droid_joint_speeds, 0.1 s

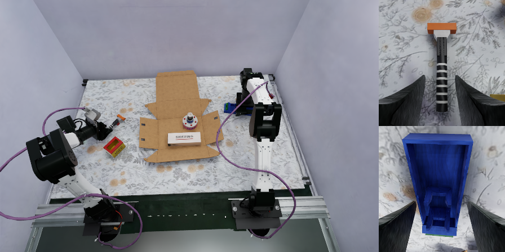R joints -2 146 131 -72 8 99, 509 -309 19, 6 -16 -99, -98 17 -9, 73. L joints 28 106 49 11 56 41, 400 376 36, 74 -54 -40, -59 -81 0, 42. Camera -144 -28 913, 53 -1 -85, -3 -100 -1

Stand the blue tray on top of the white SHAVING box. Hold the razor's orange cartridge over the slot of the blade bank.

[0.00, -0.02, -0.02, 0.01, 0.00, -0.01, 0.19, 0.00, -0.01, 0.00, 0.00, 0.00, 0.00, 0.54]
